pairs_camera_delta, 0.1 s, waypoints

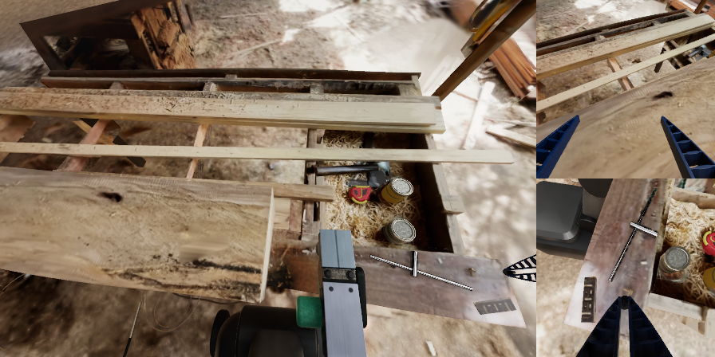R 523 198 435, -47 46 76, -13 -88 45, 8. L -484 16 335, 47 -34 81, 84 44 -31, 101. Camera 599, -6 -47 -88

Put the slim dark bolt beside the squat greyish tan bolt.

R: position x=+12 y=+12 z=-9 rotation rx=-0.8 ry=+1.7 rz=+0.1 grip=-8
